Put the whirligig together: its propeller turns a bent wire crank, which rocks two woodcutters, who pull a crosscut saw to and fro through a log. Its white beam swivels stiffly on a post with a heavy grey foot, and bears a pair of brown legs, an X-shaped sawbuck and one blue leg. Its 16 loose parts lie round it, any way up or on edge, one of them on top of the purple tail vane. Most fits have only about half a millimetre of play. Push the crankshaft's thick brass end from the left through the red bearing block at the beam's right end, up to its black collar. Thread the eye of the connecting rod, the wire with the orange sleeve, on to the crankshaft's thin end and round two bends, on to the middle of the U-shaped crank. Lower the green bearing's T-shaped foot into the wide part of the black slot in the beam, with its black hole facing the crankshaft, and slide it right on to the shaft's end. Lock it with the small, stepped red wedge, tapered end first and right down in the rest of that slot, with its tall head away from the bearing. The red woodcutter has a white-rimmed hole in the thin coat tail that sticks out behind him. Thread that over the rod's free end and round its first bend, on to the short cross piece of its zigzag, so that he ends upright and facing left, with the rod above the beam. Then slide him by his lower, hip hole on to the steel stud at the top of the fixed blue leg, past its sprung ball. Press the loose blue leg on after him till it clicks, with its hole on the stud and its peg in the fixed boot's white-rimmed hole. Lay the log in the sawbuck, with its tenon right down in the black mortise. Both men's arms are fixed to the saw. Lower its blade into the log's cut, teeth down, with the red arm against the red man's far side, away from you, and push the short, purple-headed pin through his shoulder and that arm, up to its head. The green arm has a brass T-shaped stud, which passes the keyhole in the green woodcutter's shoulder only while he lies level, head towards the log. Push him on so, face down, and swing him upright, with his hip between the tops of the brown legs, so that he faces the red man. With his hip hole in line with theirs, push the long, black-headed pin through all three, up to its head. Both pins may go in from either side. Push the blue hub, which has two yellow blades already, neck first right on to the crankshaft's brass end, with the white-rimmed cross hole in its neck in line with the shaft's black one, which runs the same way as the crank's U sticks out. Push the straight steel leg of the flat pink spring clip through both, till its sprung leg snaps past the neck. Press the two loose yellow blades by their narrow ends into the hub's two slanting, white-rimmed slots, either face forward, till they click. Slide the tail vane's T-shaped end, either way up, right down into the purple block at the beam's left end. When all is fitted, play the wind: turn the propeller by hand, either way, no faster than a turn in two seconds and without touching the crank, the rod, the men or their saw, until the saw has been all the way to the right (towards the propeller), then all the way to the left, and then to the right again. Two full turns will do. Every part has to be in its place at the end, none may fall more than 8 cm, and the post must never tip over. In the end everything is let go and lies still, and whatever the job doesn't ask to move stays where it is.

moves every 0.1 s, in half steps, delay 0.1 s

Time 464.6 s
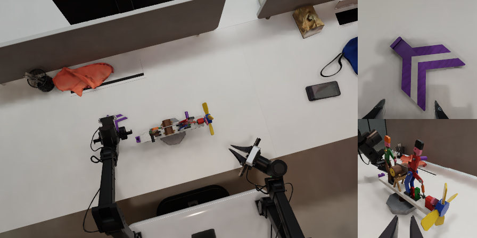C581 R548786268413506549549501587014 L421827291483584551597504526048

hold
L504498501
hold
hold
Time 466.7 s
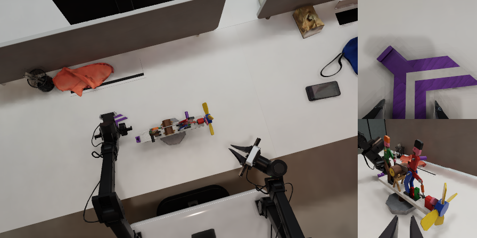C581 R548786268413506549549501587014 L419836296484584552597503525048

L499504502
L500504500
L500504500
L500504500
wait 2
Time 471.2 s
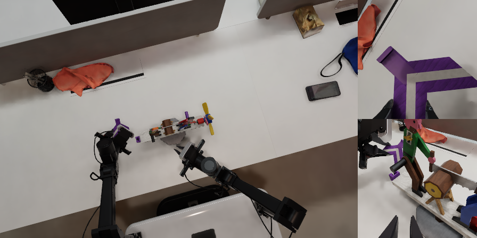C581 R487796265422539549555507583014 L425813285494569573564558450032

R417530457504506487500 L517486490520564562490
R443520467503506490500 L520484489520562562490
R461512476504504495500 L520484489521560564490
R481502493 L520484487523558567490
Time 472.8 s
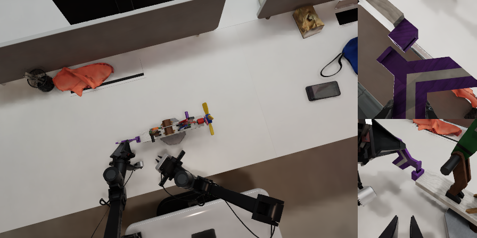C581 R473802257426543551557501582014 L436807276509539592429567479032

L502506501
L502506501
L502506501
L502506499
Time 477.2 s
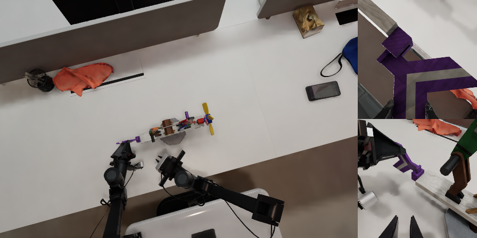C581 R473802257426543552557501582014 L436810276510538592428567480032

L500506500
L500506500
L499504502
hold
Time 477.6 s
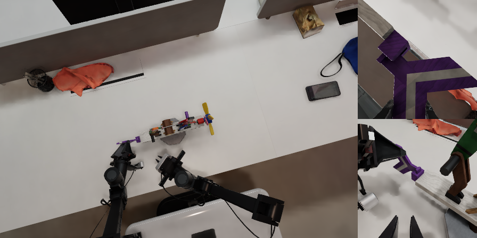C581 R473802257426543552557501582014 L436812276510539592428567480032

L499500502
L501498504
L501498502
L501498502
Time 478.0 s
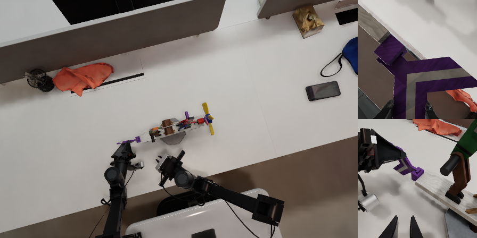C581 R473802257426543552557501582014 L436813276510540591428567479032

L501496502
L502498501
hold
L500498500
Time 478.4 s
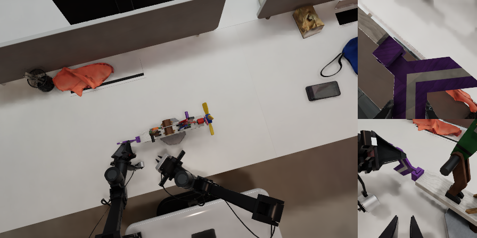C581 R473802257426543552557501582014 L436813276510539592428567480032

L501500498
L499500498
L498502499
L498504499
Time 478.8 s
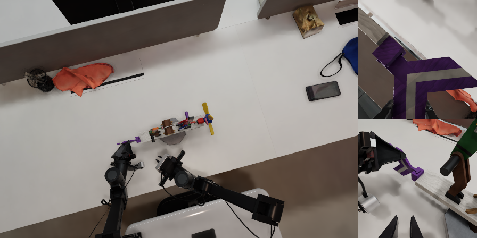C581 R473802257426543552557501582014 L436813275510538592428567480032

L498504501
L498502501
L499502502
hold
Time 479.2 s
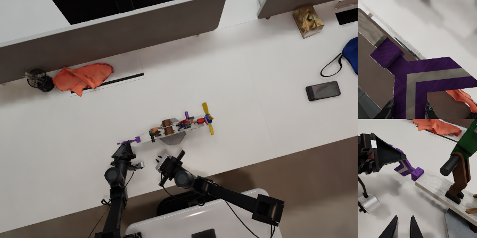C581 R473802257426543552557501582014 L436814276511538592428567481032

hold
L500502500
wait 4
L500502500500498500514
L500500500500498500512
L500500500500500500510
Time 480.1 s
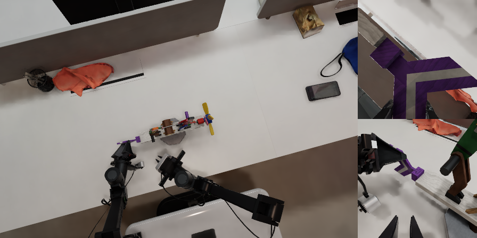C581 R473802257426543552557501582014 L436815276509539592428567479042

L502496501
L502494501
L502494501
L501490488
L500488479
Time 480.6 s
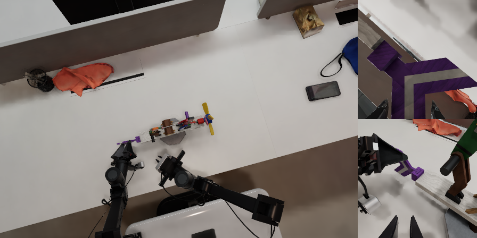C581 R473802257426543552557501582014 L436814275510538592428567480043

L499490481
L497496482
L496496484
L496496484
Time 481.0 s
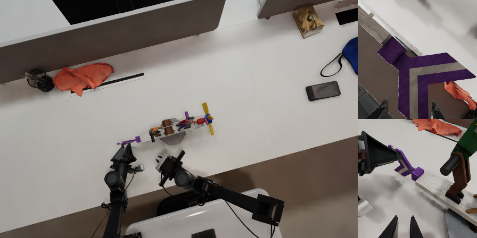C581 R473802257426543552557501582014 L436812272510538592429567480043

L498496485
L499496483
L498494485
L496498491
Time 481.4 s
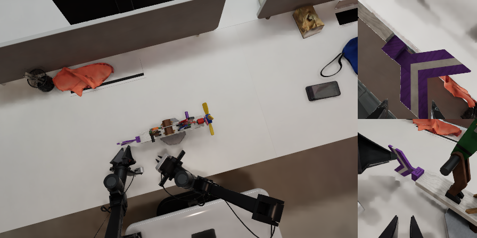C581 R473802257426543552557501582014 L436811269510538592428567481043

L497502495
hold
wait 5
R508478486 L504490495501496484500
R518456472 L507478490501494467500
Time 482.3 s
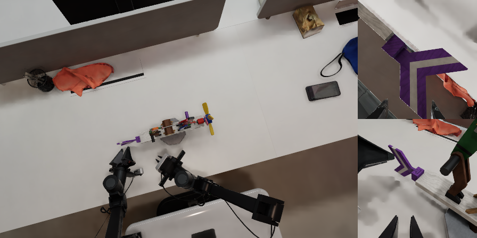C581 R474801257426543552558501582014 L435811268511538592430568480043

R539428451 L511464482502490442500
R556416437 L515458477502490428500
R577416435498500493500 L518456472498490418500
R588422438499498489500 L519456470497492416500
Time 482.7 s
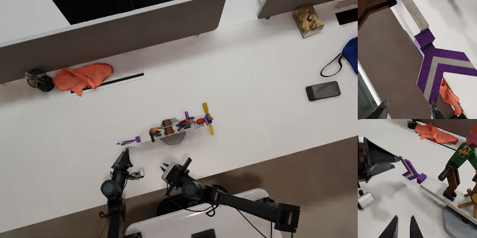C581 R482782246425541551557501582014 L438803264518530594462590478043

R580488496502486465496 L520458468494492413500
R563546549503472445500 L520460466492494412500
R563590585495456436500 L523462465490496412500
R567596586488444440500 L523464463487498413500
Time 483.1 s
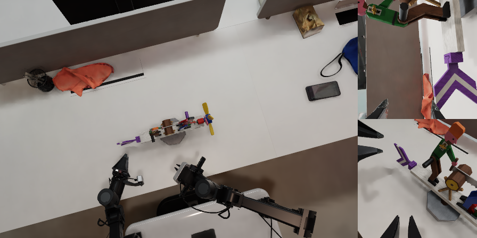C581 R497784253432560543546489588011 L442795257527521594513596475043

R577578574480440461500 L524466461485500415500
R585562566474440476500 L524468461483502414500
R592530556473444501500 L526472462479504415500
R596508548472450519500 L527474462477506414500
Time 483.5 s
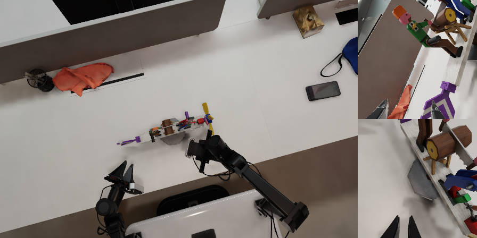C581 R514795271435575512516497599011 L446788250537512592557575467043

R601476546478462540500 L526482468474508416500
R602454550484472556500 L526490476474508418500
R602434552494486565495 L524496482471510419500
R599426553501496569495 L523496486473510421500
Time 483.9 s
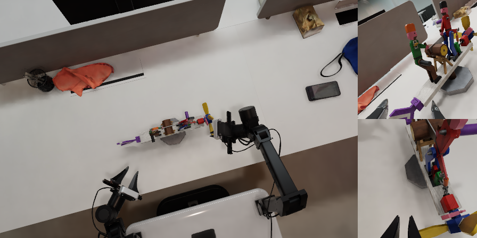C581 R535789284416554497501508600007 L452786244546506589583532455043

R595426554510506565493 L517498490476508437500
R590432557514514560500 L512496493482506453500
R546478557511510541500 L507496498491504474500
R503522555505504524500 L502496501497502489500
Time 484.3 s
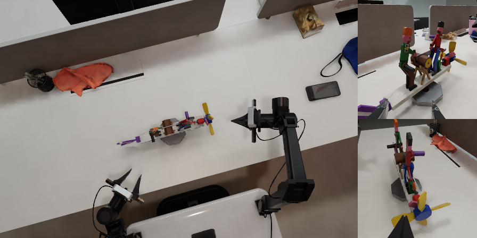C581 R552780297403524508508500600000 L455786242551502586586500449043

R469552549501498511500
R462556547496498505500
R457554542496498505500
R455556539495500503500
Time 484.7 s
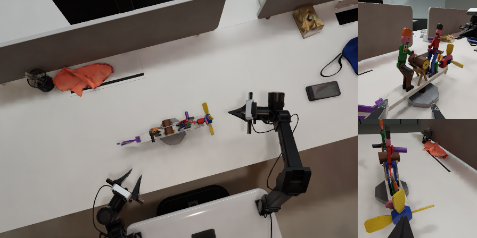C581 R546790306402521508507498600000 L455785242551502586586498449043

R453550534495500503500
R452546530496500505500
R456538523496500507500
R462532518496502507500
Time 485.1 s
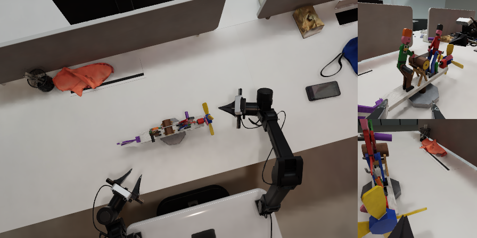C581 R538799312402519508508498600000 L455785243551501586586498449043

R476516510
R489508503
R499504498
R499506496
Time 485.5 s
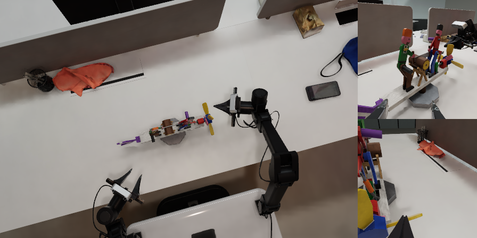C581 R535801313402517509509498600000 L455785243551501586586498449043

R499506496
R499506496
R499506496
R499504498
hold
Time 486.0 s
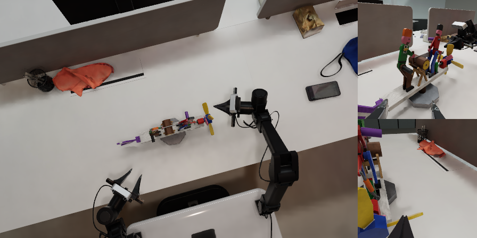C581 R535801313402517509509499600000 L455785243551501586586498449043

hold
hold
hold
R485498496
R471500492
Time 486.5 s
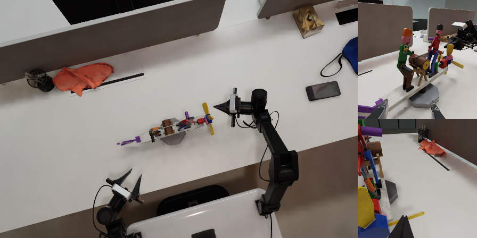C581 R534802313402517508509501600000 L455785243551501586586498449043

R460504493
R458506501
R470524518
R479542529
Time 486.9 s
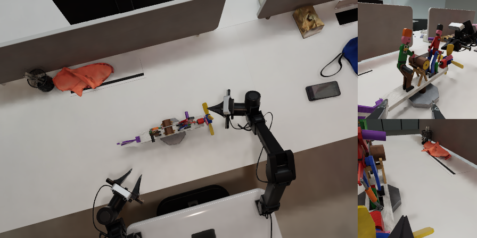C581 R526803311402516506506501600000 L455785243551501586586498449043

R492556529
R497554524
R499556510
R502556501
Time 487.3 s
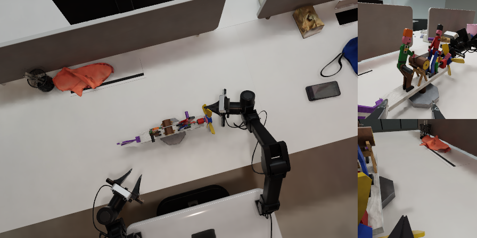C581 R525815314402517507507502600000 L455785243551501586586498449043

R506552485
R509552477
R511542468
R513536460
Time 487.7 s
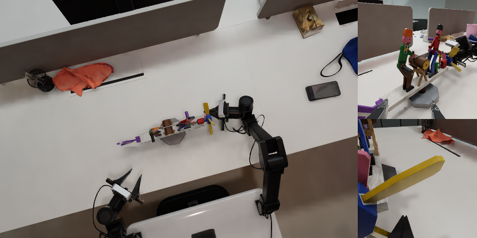C581 R526825309402517507507502600000 L455785243551501586586498449043

R517522455
R518510451506502500500
R518490451508502500500
R518482451508500500500
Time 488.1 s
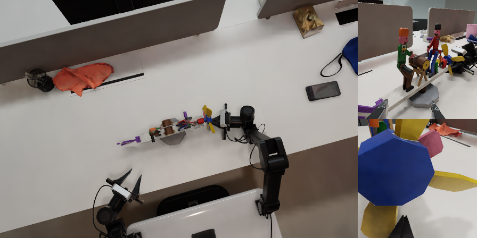C581 R529829298402517507508504600000 L455785243551501586586498449043

R518470453506500500500
R515462454
R513452460
R512448466
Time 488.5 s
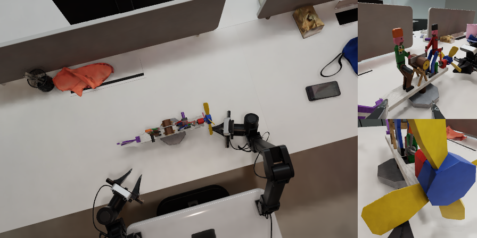C581 R532822290402517507508502600000 L455785243551501586586498449043

R509444477
R506442487
R503446497
R501452504
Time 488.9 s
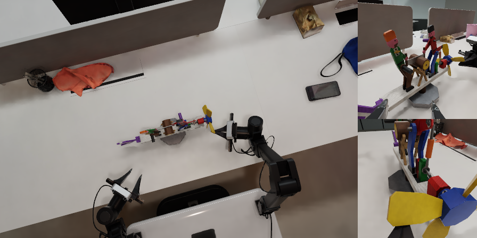C581 R533811287402517507508501600000 L455785243551501586586498449043

R500472506
R501488502
hold
hold
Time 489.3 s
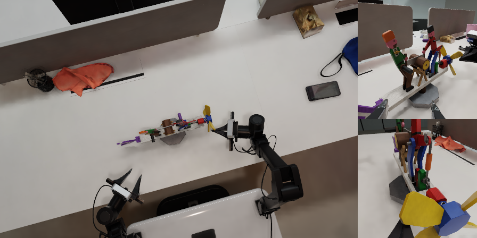C581 R533808287402517507508502600000 L455785243551501586586498449043

R502496501
R502496501
hold
hold
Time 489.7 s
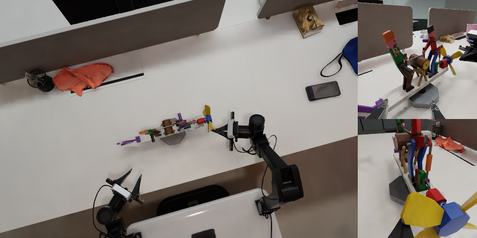C581 R533807287402517507508501600000 L455785243551501586586498449043

hold
hold
R497482512
R496464522
R490456535
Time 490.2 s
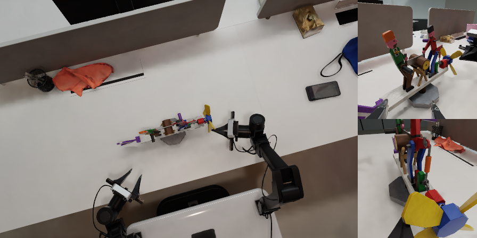C581 R532804289402517508508501600000 L455785243551501586586498449043

R488462540
R487474546
R483484551
R482498555
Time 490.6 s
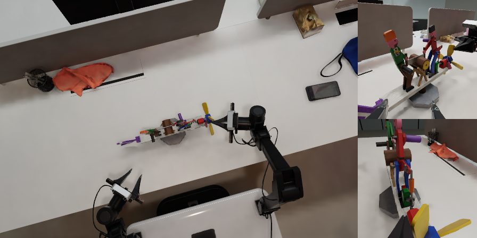C581 R530798298402517507507499600000 L455785243551501586586498449043

R483504558
R484518556
R485526554
R484538549
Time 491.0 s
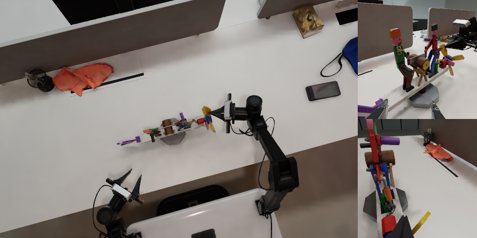C581 R528800308402517507507500600000 L455785243551501586586498449043

R485542546
R488550534
R490552526
R493556517
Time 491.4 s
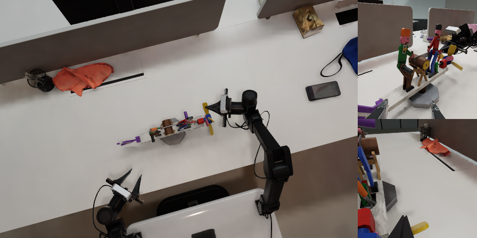C581 R526809314402517507507501600000 L455785243551501586586498449043

R495556509
R499556496
R502558484
R505554474
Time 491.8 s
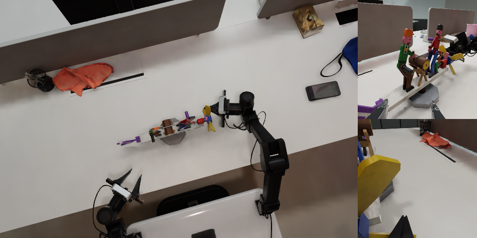C581 R526819313402517507507501600000 L455785243551501586586498449043

R509548469
R512536460
R513528454
R514514450
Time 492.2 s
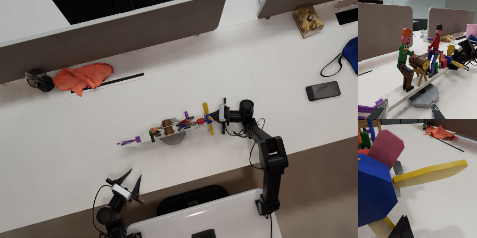C581 R528828304402518507508503600000 L455785243551501586586498449043

R514498450506502500500
R514486452506502500500
R514480452
R512470458
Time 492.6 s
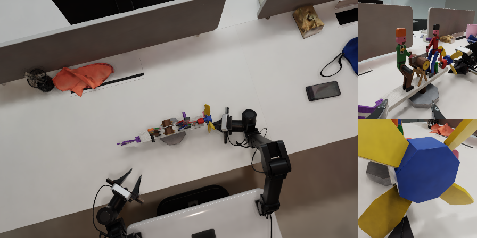C581 R531826294402518508508502600000 L455785243551501586586498449043

R511462462
R509454469
R508452473
R505448483
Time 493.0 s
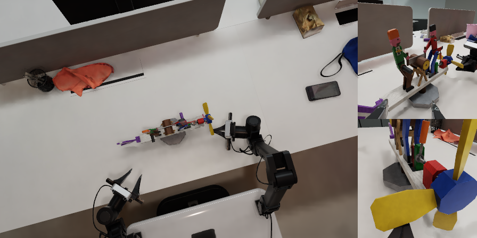C581 R533818288402517509509500600000 L455785243551501586586498449043

R503446490
R501446504
R498446514
R493450525
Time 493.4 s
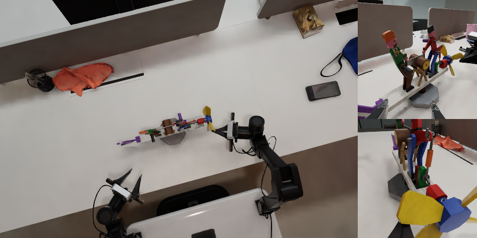C581 R533807288402518509509500600000 L455785243551501586586498449043

R491454531
R487464540
R485470546
R483484551
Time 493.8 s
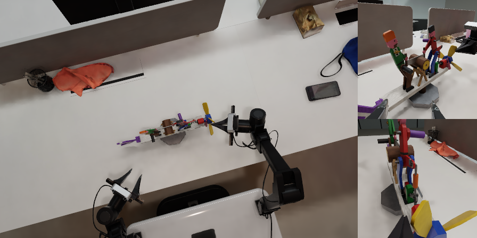C581 R531798295402517509508498600000 L455785243551501586586498449043

R483496553
R482508555
R483516558
R485528554
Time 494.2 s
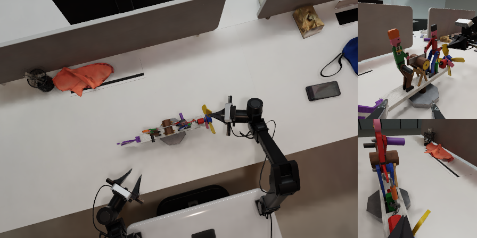C581 R528798306402517508508499600000 L455785243551501586586498449043

R486534548
R489524530
R491522523
R492524521
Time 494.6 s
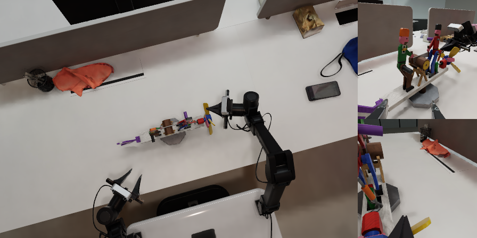C581 R526803312402518508508500600000 L455785243551501586586498449043

R492530521
R493524517
R495516511
R495514509
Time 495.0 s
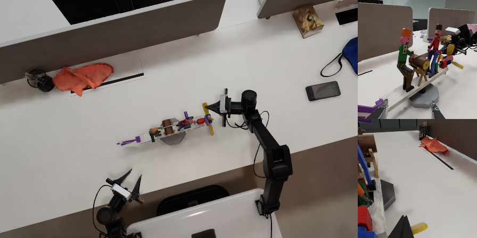C581 R526808314402518508508500600000 L455785243551501586586498449043

R496516507
R498518508
R498518508
R496516507
